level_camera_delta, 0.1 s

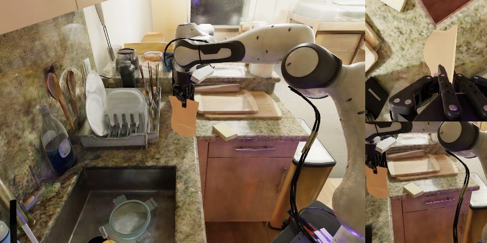R 11 494 904, 0 100 1, -55 0 -83, 10. Camera 656, 0 55 84, 100 0 0

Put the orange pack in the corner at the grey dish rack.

R500500500499502500540
